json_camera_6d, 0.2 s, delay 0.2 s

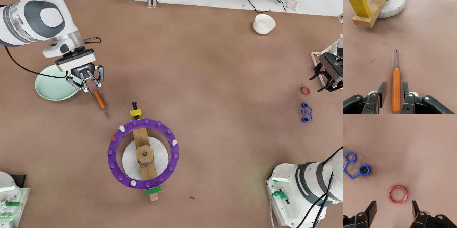R 683 -139 834, -9 40 91, -30 -88 36, 62. L -305 -89 709, 20 79 58, -86 42 -28, 32. Camera 706, 10 -39 -92
{"right": {"position": [0.683, -0.139, 0.834], "rotation": [-0.950, 0.238, -0.203, -0.298, -0.884, 0.361], "gripper": 0.062}, "left": {"position": [-0.305, -0.089, 0.709], "rotation": [0.469, 0.448, -0.761, -0.861, 0.423, -0.281], "gripper": 0.032}}

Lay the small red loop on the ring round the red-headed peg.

{"right": {"position": [0.681, -0.143, 0.838], "rotation": [-0.947, 0.239, -0.216, -0.303, -0.890, 0.342], "gripper": 0.062}, "left": {"position": [-0.307, -0.089, 0.709], "rotation": [0.470, 0.448, -0.760, -0.860, 0.424, -0.282], "gripper": 0.032}}
